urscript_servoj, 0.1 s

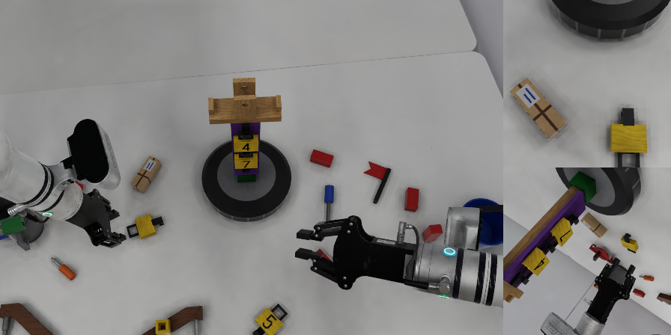R joints -9 97 -97 -82 -65 -68 -141, 285 -123 197, 39 87 -30, -78 14 -62, 20. L joints -53 -93 135 47 94 58 235, 401 166 49, 7 -25 -97, -97 -26 0, 38. Camera 93 -28 799, 46 -5 -89, -11 -99 0
servoj([-0.1497, 1.7012, -1.6844, -1.4341, -1.1309, -1.1862, -2.4628]) # right
rq_move(177) # right
servoj([-0.9249, -1.6148, 2.3572, 0.8261, 1.6410, 1.0056, 4.0964]) # left
rq_move(105) # left

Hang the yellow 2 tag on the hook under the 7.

rq_move(181) # right
servoj([-0.9664, -1.7326, 2.3547, 0.6489, 1.6356, 0.9644, 4.1741]) # left
rq_move(108) # left
